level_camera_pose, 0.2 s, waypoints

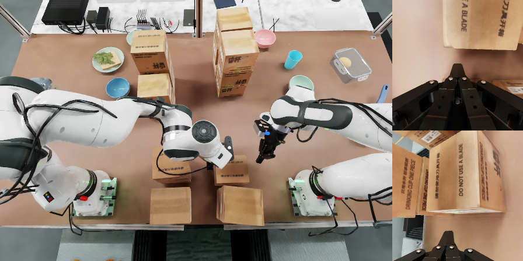R 272 876 189, -32 73 -60, -3 63 78, 0. L 48 863 194, 9 100 0, 5 -1 -100, 1. Camera 1025, -1 93 36, 100 1 0
R568719297468573440497563578000 L512716298509600500505499400001

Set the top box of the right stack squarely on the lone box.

R571701315463574444498560580000 L509700313513599500506499400000
